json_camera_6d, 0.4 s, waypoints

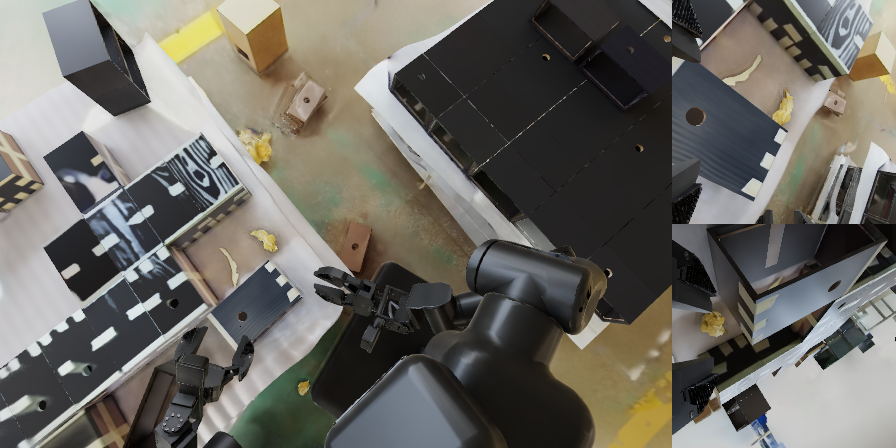R -50 151 924, -93 -29 24, 5 -73 -68, 42. L -253 244 803, 9 -51 85, 97 23 3, 82. Camera 1056, 0 -19 -98
{"right": {"position": [-0.050, 0.151, 0.924], "rotation": [-0.369, 0.621, -0.692, 0.049, -0.730, -0.681], "gripper": 0.042}, "left": {"position": [-0.253, 0.244, 0.803], "rotation": [0.212, -0.829, -0.518, 0.973, 0.230, 0.030], "gripper": 0.082}}

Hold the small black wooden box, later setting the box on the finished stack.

{"right": {"position": [-0.059, 0.231, 0.920], "rotation": [-0.178, 0.917, -0.357, -0.008, -0.364, -0.931], "gripper": 0.042}, "left": {"position": [-0.211, 0.154, 0.844], "rotation": [0.537, -0.714, -0.449, 0.765, 0.637, -0.097], "gripper": 0.082}}
